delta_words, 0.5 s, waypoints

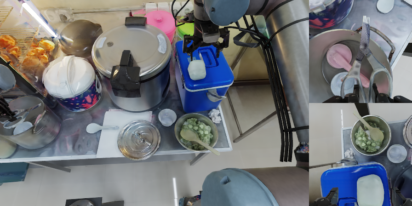R 183 450 451, 19 98 -3, -98 19 2, 87. L -624 635 293, 0 99 -13, 53 -10 -84, 23. Camera 874, -1 87 49, 100 1 0

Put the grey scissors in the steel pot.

R right 0 tipaway 0 open 1 L left 66 down 15 away 27 tipaway 1 cw 14 tipright 2 close 23
